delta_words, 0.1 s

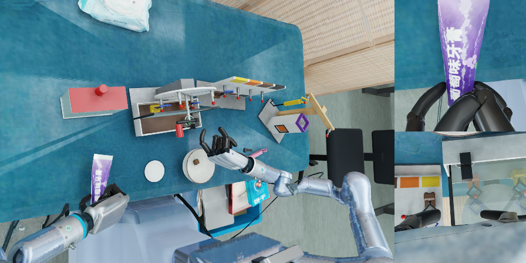R 498 660 49, -16 57 81, -99 -9 -13, 55, tips -11 90 124, -25 133 144, -25 80 84, -39 82 69, -57 80 61. L 180 729 -128, -6 100 -3, 99 6 -10, 33, tips 27 92 117, 56 118 140, 46 80 85, 53 84 62, 67 80 48. Camera 797, 55 83 6, 83 -55 0

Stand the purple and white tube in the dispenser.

R right 5 tipnear 3 cw 1 tipleft 2 open 7t500500500i500500500 L right 6 up 10 away 5 tipnear 1 ccw 1 tipright 1 close 33i500500500
